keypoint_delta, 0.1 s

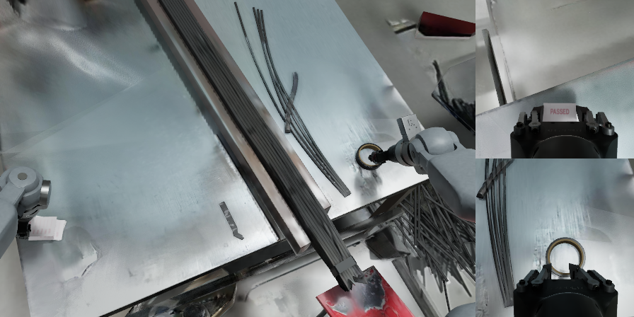R 405 1128 538, -13 92 37, 96 2 29, 29. L -592 1147 331, -39 92 -1, -3 0 100, 55. Camera 1197, 0 90 43, 100 0 0

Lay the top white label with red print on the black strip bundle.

R518504500497500500506500502 L500500500500500494500500505
